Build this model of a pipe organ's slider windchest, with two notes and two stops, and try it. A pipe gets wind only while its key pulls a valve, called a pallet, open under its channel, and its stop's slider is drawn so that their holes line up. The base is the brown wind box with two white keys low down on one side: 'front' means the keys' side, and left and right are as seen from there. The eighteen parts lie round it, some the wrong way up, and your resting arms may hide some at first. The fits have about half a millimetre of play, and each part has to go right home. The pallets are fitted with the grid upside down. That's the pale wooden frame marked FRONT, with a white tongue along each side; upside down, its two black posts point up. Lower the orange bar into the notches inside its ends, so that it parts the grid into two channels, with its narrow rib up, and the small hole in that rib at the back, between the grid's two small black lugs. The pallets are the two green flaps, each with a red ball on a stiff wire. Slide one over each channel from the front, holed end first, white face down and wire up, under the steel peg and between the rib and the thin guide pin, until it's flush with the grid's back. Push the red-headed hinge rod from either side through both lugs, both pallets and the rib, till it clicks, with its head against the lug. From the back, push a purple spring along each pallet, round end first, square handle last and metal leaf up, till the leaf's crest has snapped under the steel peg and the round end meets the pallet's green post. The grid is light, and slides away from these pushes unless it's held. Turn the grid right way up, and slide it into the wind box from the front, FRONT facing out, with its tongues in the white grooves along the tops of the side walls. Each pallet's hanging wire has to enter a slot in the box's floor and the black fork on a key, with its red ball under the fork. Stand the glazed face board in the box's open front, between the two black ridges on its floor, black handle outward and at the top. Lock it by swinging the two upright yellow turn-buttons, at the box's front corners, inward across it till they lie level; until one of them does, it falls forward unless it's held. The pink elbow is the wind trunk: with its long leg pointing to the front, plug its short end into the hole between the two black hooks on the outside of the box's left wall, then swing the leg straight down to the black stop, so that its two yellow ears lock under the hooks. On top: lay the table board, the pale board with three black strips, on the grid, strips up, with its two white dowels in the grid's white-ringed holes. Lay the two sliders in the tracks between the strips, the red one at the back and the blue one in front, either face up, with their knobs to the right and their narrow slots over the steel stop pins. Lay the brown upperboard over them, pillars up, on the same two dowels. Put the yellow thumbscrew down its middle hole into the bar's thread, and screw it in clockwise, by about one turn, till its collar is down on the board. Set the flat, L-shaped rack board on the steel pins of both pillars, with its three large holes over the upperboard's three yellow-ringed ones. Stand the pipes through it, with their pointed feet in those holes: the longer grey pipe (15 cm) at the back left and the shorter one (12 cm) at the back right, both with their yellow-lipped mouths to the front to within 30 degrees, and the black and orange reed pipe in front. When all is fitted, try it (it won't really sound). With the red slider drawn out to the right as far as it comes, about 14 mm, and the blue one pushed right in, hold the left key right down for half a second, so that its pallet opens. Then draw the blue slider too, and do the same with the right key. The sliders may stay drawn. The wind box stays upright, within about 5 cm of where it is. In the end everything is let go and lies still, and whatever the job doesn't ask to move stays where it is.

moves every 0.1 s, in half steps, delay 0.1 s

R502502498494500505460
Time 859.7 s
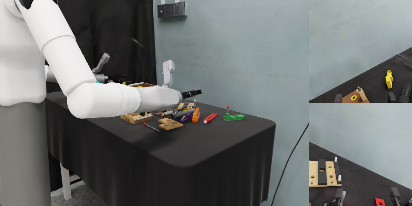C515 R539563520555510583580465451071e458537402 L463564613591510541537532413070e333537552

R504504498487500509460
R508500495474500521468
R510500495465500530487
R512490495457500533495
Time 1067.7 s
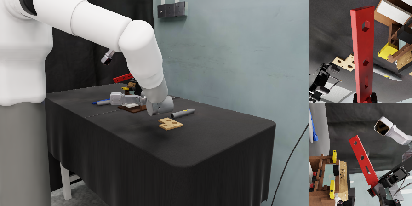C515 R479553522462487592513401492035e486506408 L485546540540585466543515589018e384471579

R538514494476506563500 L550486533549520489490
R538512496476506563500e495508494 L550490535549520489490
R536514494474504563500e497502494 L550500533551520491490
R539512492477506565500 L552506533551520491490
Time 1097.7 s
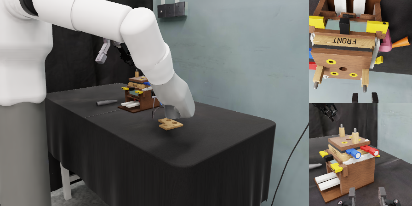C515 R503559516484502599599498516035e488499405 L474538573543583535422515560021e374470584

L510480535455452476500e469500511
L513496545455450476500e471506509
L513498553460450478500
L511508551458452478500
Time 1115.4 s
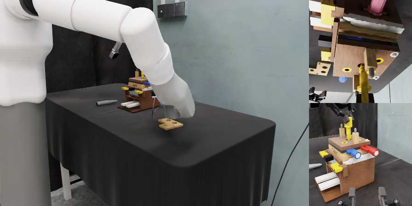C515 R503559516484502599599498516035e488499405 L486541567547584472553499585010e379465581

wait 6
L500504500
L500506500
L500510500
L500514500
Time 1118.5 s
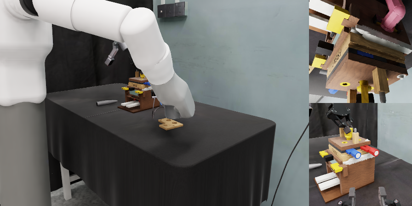C515 R503559516484502599599498516035e488499405 L487549567553584486525500597009e376472583

L498496498500458500491
L498496500500452498491
L498498502500434498491
L500498500500426500491
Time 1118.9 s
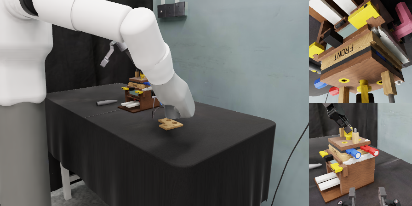C515 R503559516484502599599498516035e488499405 L486548568555583508485500599009e376478583

L500498498500426500491
L500498498500428500491
L502498498500428500492
L502500498500428500491
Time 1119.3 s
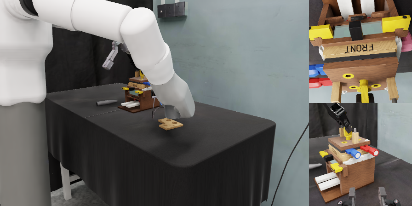C515 R503559516484502599599498516035e488499405 L485548569539583539430500571009e388480576

L502500498500428500492
L502498500502428500492e590396418
L500496502506430501491
L502500502506462501491
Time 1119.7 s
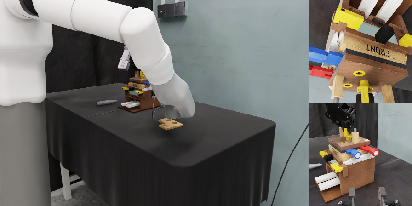C515 R503559516484502599599498516035e488499405 L485549569517584551405501530010e401471566

L504504502504492502491
L500506502e505484489
L500506502e503482492
L502504502502530500492
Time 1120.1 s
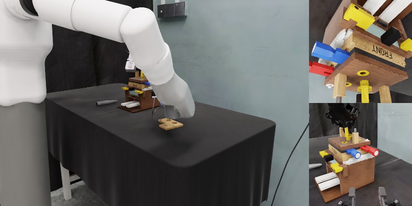C515 R503559516484502599599498516035e488499405 L485548569511583554402500520009e405465560

L504506500500558500492
L500506500498566498491
L500506500498566498491
L498508498498566500491e446470540
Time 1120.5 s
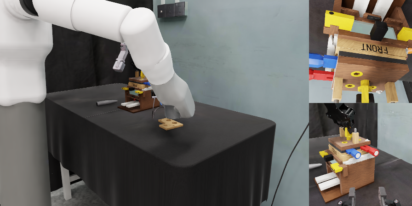C515 R503559516484502599599498516035e488499405 L486549569533583545420499561010e397460567

L498506498498566500491e447474536
L498506496498564500491
L496506496498564500491
L496506496498564500491
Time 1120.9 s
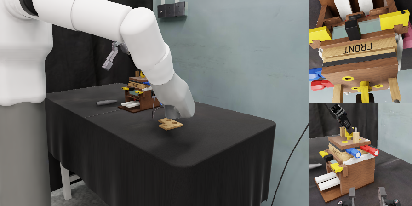C515 R503559516484502599599498516035e488499405 L487549569551583524459499591009e387456574

L496506496498564502492e457514531
L496506496498564502492e463524528
L496506498496560500492
L494506499496562502492
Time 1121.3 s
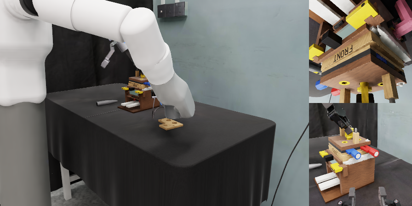C515 R503559516484502599599498516035e488499405 L487549567556583497507499600009e381457578

L494506501498564502492
L496506500500562502492e512526501
L496506502500562502492e522536498
L498506502498560500491
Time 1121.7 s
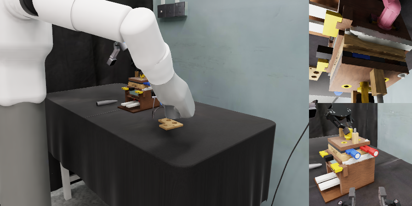C515 R503559516484502599599498516035e488499405 L486549566547583471553499585010e384461577

L498508504500562502491
L500508504500564502491
L500508504502564500491e574572454
L503508506502534500491e541552472
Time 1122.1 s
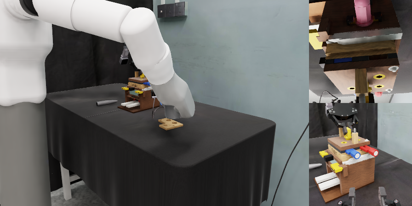C515 R503559516484502599599498516035e488499405 L485549565531583453584500555010e392467573

L505508506
L502504504
L500504504
L500504504
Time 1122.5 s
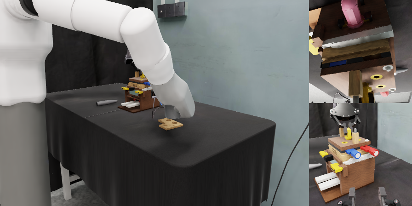C515 R503559516484502599599498516035e488499405 L485550566526583451588500547009e397473570

L500504504
L500504504
L500504504
L500504502500500500526
L500502500500500500526
L500500498500492500521
L500496498502484502505
L498492502502480502500
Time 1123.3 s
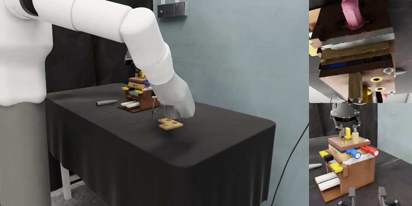C515 R503559516484502599599498516035e488499405 L486551566529584453585500553034e395471572

L498490500502480502500
L498490500504464504500
L498488500507448505500
L496486498505434508500
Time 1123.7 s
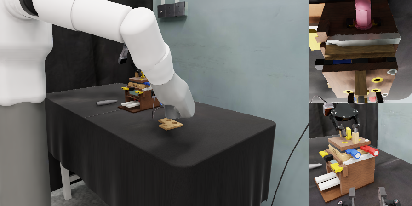C515 R503559516484502599599498516035e488499405 L486550567538586467567499574034e389466575

L498486496505424510500e458494524
L495488492503422512500e474516519
L497492486499422512500
L495498490499420514500
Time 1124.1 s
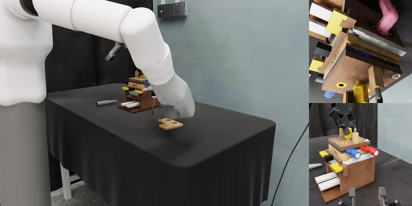C515 R503559516484502599599498516035e488499405 L487548569543590494516499599034e384465578

L495500492498414516500
L493500491496408519500
L491500493494400519500e557502464
L489502493492398519500e560502458
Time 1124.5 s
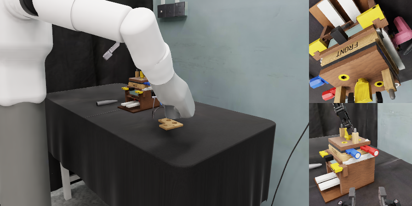C515 R503559516484502599599498516035e488499405 L486548569533593514461500592034e389468575

L491502491490402517500e562502453
L501498492489416511500
L504498500491420507500
L504500498488418505500
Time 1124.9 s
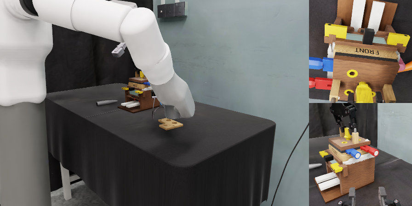C515 R503559516484502599599498516035e488499405 L484549569513597521415499553034e399468568

L503500494486418503500e539494454
L504502496486420499500e535480454
L505498510492422499500
L505500512494434499500
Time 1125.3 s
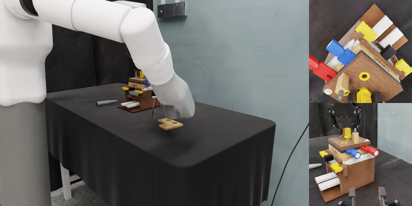C515 R503559516484502599599498516035e488499405 L484550567498599512401499488034e406468559

L505502508494444497500
L503502506496460496500
L502502502498472498500
L502502498498478498500
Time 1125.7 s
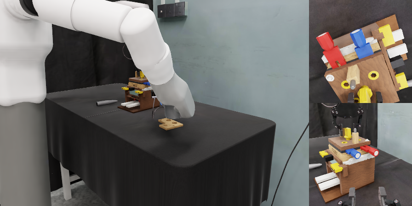C515 R503559516484502599599498516035e488499405 L484550568496600508409500458034e409469556

L502502500498482498500
L502502502498490498466
L502500500498496498466
L502498500500498498478
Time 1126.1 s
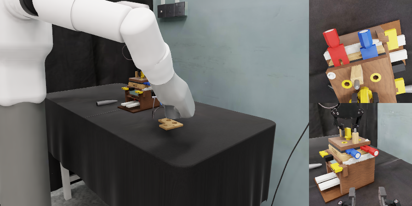C515 R503559516484502599599498516035e488499405 L484551568496600507413500451009e409469555

L502498500500500498492
L502498500500500500492
L502498500500500500491
hold
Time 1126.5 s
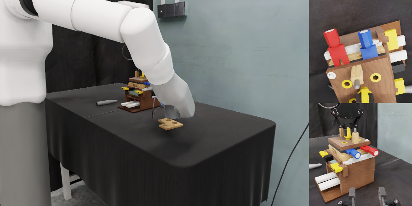C515 R503559516484502599599498516035e488499405 L484551568496600507413500451010e409469556

hold
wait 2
L500502502500524500491
L502504502500550500491
L500502502500558500491
